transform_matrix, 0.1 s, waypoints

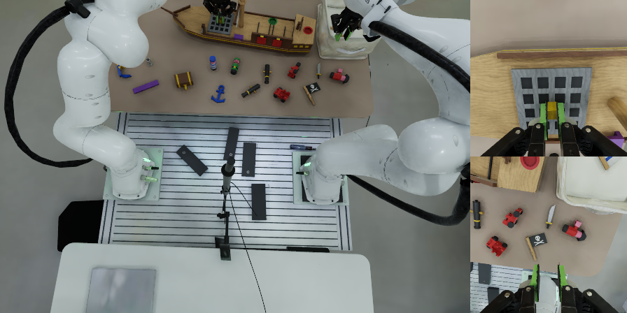R 389 -380 251, 0 0 -100, 18 -98 0, 26. L 600 48 73, -1 0 -100, -16 -99 0, 14. Camera -240 -26 1003, 25 0 -97, 3 -100 1
right matrix: 0.985 0.175 0.002 0.389 0.175 -0.985 0.002 -0.380 0.002 -0.002 -1.000 0.251; gripper: 0.026
left matrix: 0.988 -0.157 -0.008 0.600 -0.157 -0.988 -0.003 0.048 -0.007 0.004 -1.000 0.073; gripper: 0.014

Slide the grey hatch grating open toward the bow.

right gripper: 0.025
left matrix: 0.988 -0.157 0.004 0.602 -0.157 -0.988 -0.003 0.060 0.005 0.002 -1.000 0.073; gripper: 0.000
